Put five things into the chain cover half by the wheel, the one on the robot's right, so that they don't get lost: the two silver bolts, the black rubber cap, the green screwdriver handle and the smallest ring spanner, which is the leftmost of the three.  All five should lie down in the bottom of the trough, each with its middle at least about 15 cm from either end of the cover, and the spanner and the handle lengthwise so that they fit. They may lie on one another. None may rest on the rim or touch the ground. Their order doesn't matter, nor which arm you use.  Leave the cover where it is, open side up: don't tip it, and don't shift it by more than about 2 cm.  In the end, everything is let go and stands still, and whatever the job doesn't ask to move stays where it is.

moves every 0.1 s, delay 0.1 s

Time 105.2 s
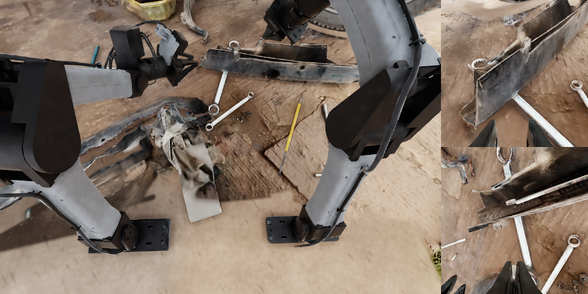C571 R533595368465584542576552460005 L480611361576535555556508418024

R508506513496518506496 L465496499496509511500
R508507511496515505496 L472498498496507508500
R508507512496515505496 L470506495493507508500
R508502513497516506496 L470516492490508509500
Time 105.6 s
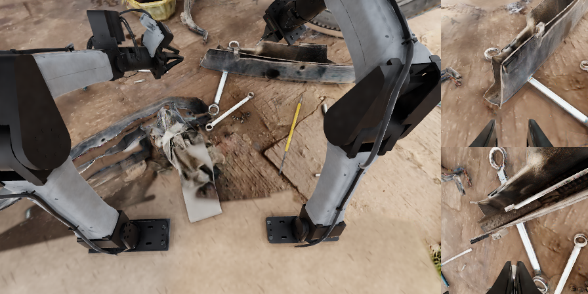C571 R533598371466584541567553448005 L469608363574542552552514416024

R509500515498518506496 L464518494489508510500
R508497513500515505496 L472518493490506507500
R508497513499515505496 L471520490489506507505
R508498514498516506496 L470521490488507507505
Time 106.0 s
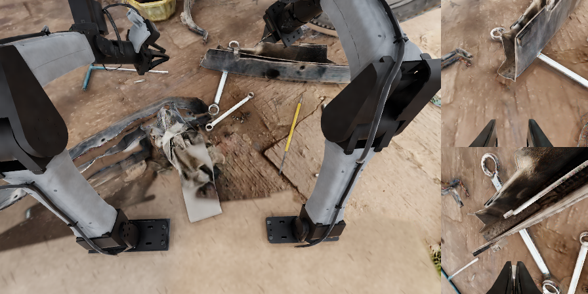C571 R534600373467584542557554438005 L457611364571552548547515413026

R508502515497518506496 L463520494489508509500
R508501511498515505496 L470518491490505507500
R508500510498515505496 L468520488488505508500
R508498512498516505496 L468520487487506509500
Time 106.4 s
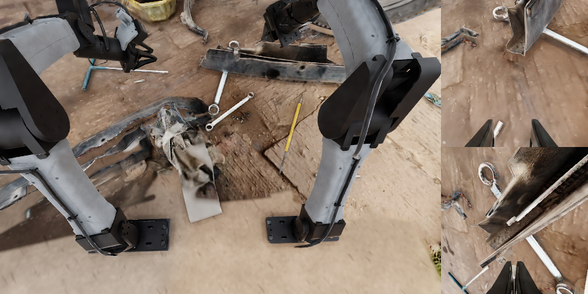C571 R535603375467585542547553430005 L447612366568559544543517411028

R508501513497518506496 L462520492487506510500
R508500511498515505496 L471520488487505507500
R509502510497515505496 L469522483486504507505
R509502513497517505496 L468522483485505508505
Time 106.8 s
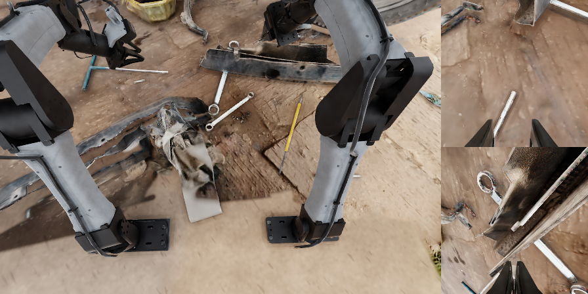C571 R535605377468585543536552423005 L436615369563566540538518409029

R510504515497518506496 L462521487485506510500
R509503511497515504496 L471519484486504507500
R509505511496517505496 L474528478486504506500
R510505513496519506496 L477535476486504506500
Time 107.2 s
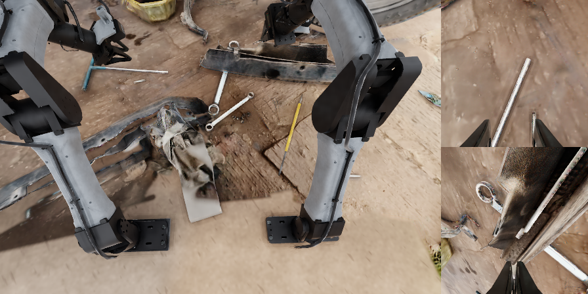C571 R536607380470585543524550417005 L425618371557574536534519408033

R509504511496518506496 L480531484489505506500
R509513510495517506496 L486541484488503503500
R509519511494517505496 L494547482486502500500
R508514510496514504496 L501540482486502498500
